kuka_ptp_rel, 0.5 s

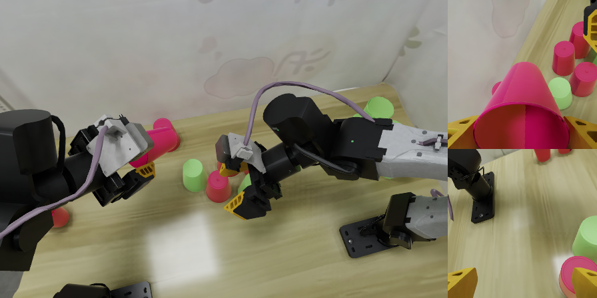R joints 51 73 42 -12 -35 -6, 142 14 156, -6 83 -55, 94 -13 -31, 71. L joints -19 53 53 -45 27 43, 223 151 233, 44 -64 -63, -89 -37 -25, 58. Camera -5 61 713, 37 -10 -92, -25 -97 0

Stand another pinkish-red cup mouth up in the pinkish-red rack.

R: PTP_REL {A1 -6.13, A2 13.90, A3 30.05, A4 -46.79, A5 14.35, A6 -38.12}
R: GRIP(74.3)
L: PTP_REL {A1 13.61, A2 22.19, A3 22.63, A4 -32.15, A5 -16.88, A6 30.12}
L: GRIP(48.3)
